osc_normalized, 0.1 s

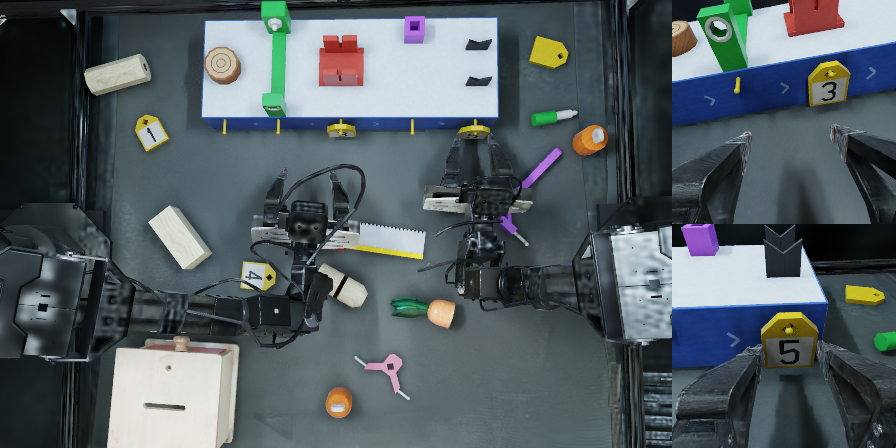R 187 -196 44, 98 -3 -18, -3 -100 -1, 40. L 136 51 59, 94 -2 -34, -6 -99 -11, 61. Camera -5 -37 868, 8 6 -99, 0 -100 -6

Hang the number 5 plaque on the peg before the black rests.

[0.003, -0.002, -0.004, 0.000, 0.000, 0.000, 0.03, 0.000, 0.000, 0.000, 0.000, 0.000, 0.000, -0.99]
